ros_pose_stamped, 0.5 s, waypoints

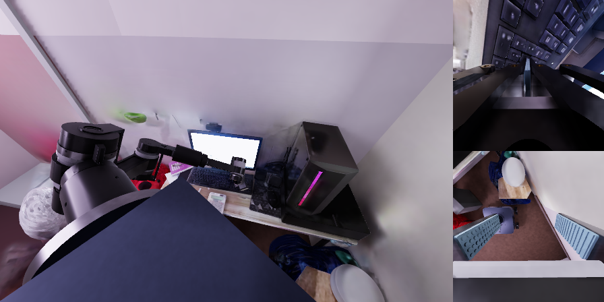R 352 -492 500, 1 -2 -100, 0 -100 2, 84. L 613 346 43, 54 17 -82, 42 79 44, 0. Base. Head 43 43. Camera 94 42 867, 55 50 -67, 68 -74 0
right_pose: {position: {x: 0.3521, y: -0.4922, z: 0.5003}, orientation: {x: 1.000, y: 0.002, z: 0.004, w: 0.011}}
right_gripper: {position: 0.0844}
left_pose: {position: {x: 0.6133, y: 0.3456, z: 0.0434}, orientation: {x: 0.276, y: 0.914, z: 0.166, w: 0.246}}
left_gripper: {position: 0.0000}
base: {forward: 0.0000, left: 0.0000, turn_left: 0.000}
head: {pan: 0.752, tilt: 0.748}

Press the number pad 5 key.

right_pose: {position: {x: 0.3522, y: -0.4925, z: 0.5002}, orientation: {x: 1.000, y: 0.002, z: 0.005, w: 0.011}}
left_pose: {position: {x: 0.6087, y: 0.3419, z: 0.0521}, orientation: {x: 0.274, y: 0.915, z: 0.169, w: 0.242}}
head: {pan: 0.750, tilt: 0.749}
